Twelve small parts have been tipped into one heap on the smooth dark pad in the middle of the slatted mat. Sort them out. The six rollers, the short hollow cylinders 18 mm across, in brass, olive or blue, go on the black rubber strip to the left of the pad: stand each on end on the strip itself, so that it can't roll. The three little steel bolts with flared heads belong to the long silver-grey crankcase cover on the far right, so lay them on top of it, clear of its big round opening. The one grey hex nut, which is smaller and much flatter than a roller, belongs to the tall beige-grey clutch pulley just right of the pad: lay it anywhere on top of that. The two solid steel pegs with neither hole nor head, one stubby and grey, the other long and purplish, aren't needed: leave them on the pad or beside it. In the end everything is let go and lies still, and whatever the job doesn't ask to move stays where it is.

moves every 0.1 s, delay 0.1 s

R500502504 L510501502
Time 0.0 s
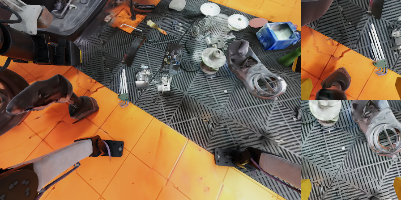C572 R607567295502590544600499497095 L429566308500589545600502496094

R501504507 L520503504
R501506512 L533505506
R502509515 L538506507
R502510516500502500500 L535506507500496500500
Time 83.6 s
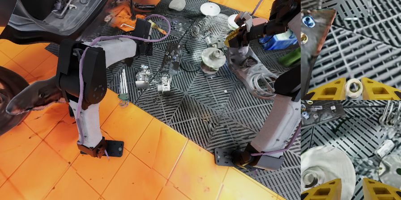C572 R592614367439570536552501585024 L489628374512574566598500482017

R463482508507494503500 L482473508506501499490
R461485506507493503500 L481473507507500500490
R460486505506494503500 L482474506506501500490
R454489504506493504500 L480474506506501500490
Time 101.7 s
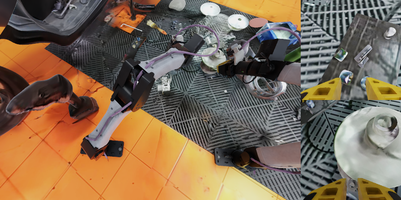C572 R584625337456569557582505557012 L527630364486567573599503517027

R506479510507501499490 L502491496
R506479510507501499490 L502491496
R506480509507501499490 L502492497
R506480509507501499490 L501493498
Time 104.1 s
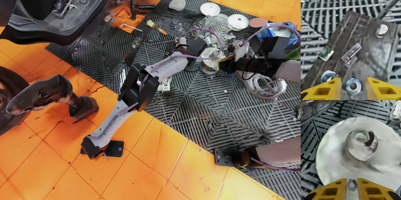C572 R587626344457565562583500556012 L531635365485565574598502518027

R501508503 L500509500
R501507502 L500507500
R501506502 L500506500
R501506501 L501505500
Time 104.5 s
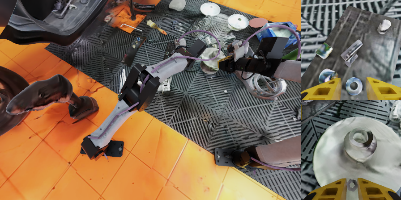C572 R587626344457565563583500556012 L531637365484566574598503518027

R501506501 L501504500
R501506501 L501504500
R501506500 L500504500
R501506500 L500504500
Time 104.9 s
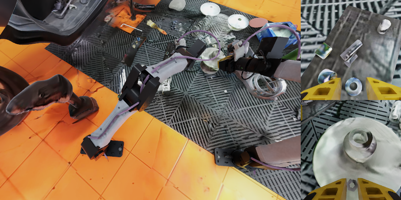C572 R587626344457565563583500556012 L531637365484566574598503518027

R501506500 L500504500
R501506500 L500504500
R501506500 L500504500
R501506500 L500504500
R501506500 L500504500
R500506500 L500503500
R499504500 L500503500
R499502500 L500503500
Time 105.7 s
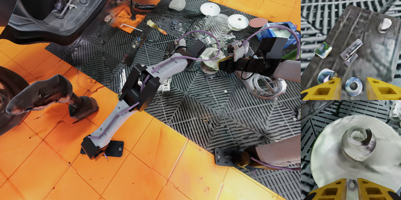C572 R588627345457565562583500556012 L531637365484566574598503518027

R499502500 L500503500
R499502499 L500502500
R499502499 L500502500
R499502499 L500503500
R499502499 L500503500
R499502499 L500502500
R499502499 L500502500
R499502499 L500502500
R499502499 L500502500
R499502499 L500503500
R499502499 L500503500
R499502499 L500502500
R499502499
R499502499
R499502499
R499502499 L500501500500500500473
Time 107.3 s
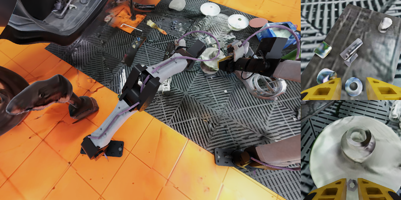C572 R588627345457565563583500556012 L531637365484566574598503518027

R499502499 L500501500500500500473
R499502498 L500501500500500500484
R499502498 L500501500500501500484
R500502498 L500501500500501500484
R500502498
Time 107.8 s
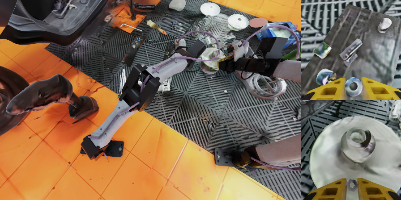C572 R588627345457565563582500557012 L531637365485565574598502518017

R500502498 L499502499
R499502498 L498503498
R499502498 L498502498
R499502498 L499501498
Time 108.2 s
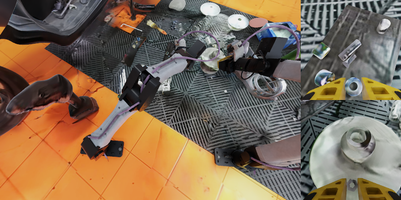C572 R588627345457565563582500557012 L532637365485565574598502518017

R500502498 L499501498
R500502498 L499501498
R500502498 L499501498
R499502498 L499501498
R500502498 L499501498
R500502498 L499501498
R500502498 L499501498
R499502498 L498501498
R499502498 L499501498
R500502498 L499501498
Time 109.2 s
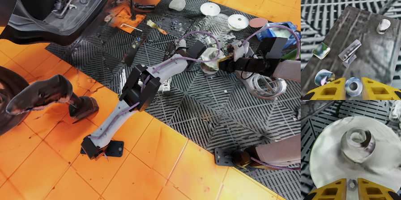C572 R588627345457565563582500557012 L532638365484564575598502519017

R500502498 L500501497
R500502498 L500501498
R499502498 L500501498
R500502498 L500501498
R500502498 L500501497
R500502498 L500501497
R499502498 L500501498
R499502498 L499501498
R500502498 L500501498
R500502498 L500501497
R500502498499500501514 L501492498498501499490
R500502498499500501511 L501482499500501498490
R499502498499500501509 L500468502501501496490
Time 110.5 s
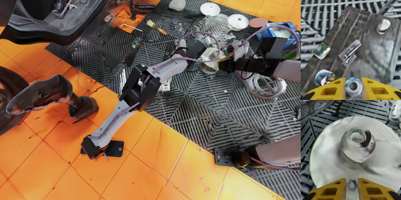C572 R588627345457565563582500557018 L532637365484564575598502519017

L499453504503501494490
L499448505504501493490
R500494499501500500500 L487446511505500493490
R500486499503500500500 L474451518504499494490
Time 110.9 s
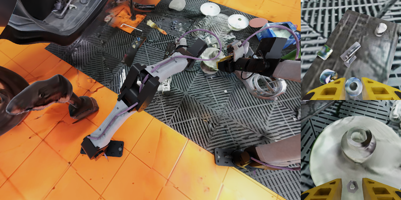C572 R588627345457565563582500557023 L532633365486564575598501517017

R500481500504500499500 L466460522503499495490
R497468503507499499500 L461466524503499496490
R493456505509497498500 L461470521502500496490
R492446508512497497500 L466470518503501496490
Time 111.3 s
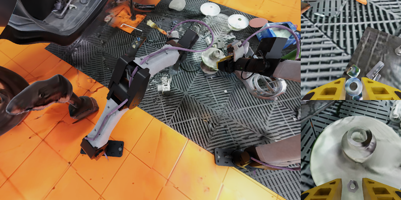C572 R588626345457565563582500557023 L519629369484566574598502520017

R481453515509492496500 L468467516504502495490
R468465518504488495500 L467466515505502495490
R461480517499486494500 L467466514505501495490
R459498512494485494504 L466466514505501495490
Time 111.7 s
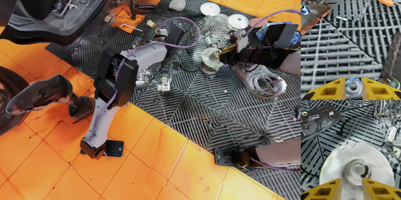C572 R582614350454561564578492563023 L506628371482568571598504521017

R460512505489485493500 L465467513505501495490
R464515501489486493500 L466469510505502496490
R462511499490486493500 L464470508506502496490
R462509497491486492500 L464470506506502496490
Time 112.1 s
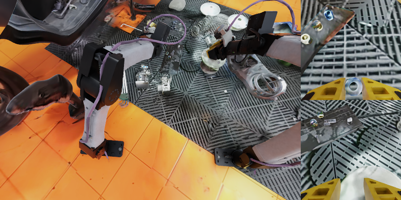C572 R569617355448568551566494575026 L492627373481569570598505522017

R463507497492486492500 L466471505506502496490
R463509493491486492500 L466470505507502496490
R463511490491485492500 L465471503507502496490
R465511488491486492500 L466473502507502496490
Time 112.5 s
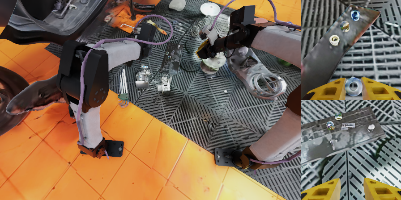C572 R556619356445574538553496585026 L478626371480570569597506522017

R469515490492488493500 L473479507507502496490
R475517492494491494500 L482483512508502496490
R481518495495494495500 L489487514508503496490
R486516497496495495500 L493488513507503497490
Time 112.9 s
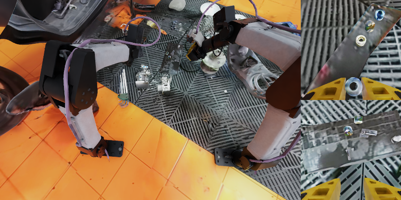C572 R546624354444579526542500591026 L468627370480569569597505522017

R488510500498496496500 L494488512507502497490
R492504500499497497500 L496486512506502497490
R494502500 L499490512506501497490
R495503501 L500491512505501497490
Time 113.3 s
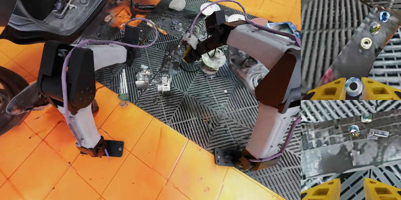C572 R543628354445581521538502592026 L465628371481568571598505521017

R495505502 L501494512505501497490
R494506502 L501498512504501497490
R493506502 L500501513503501498490
R493504503 L500503513503501498490
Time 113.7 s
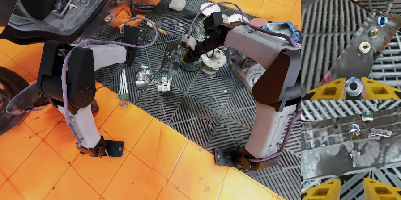C572 R542630355445581520538503592026 L466628372482567572598504521017

R494501503 L500500512503500498490
R495498504 L501494512504500497490
R496496504 L501490512504500497490
R497495504 L501489512505500497490
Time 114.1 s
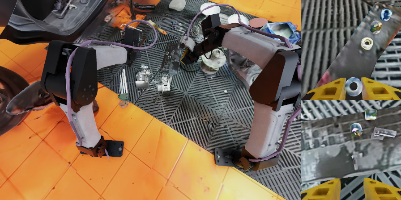C572 R541632355446582519537503593026 L465631372482568571598505520017

R497496503 L501489512504500497490
R497497503 L501489512504500497490
R497497503 L501490512504500497490
R497497503 L501489512504500497490
R497497503 L501489512504500497490
R497497503 L501490512504500497490
R497497502 L501489512504500497490
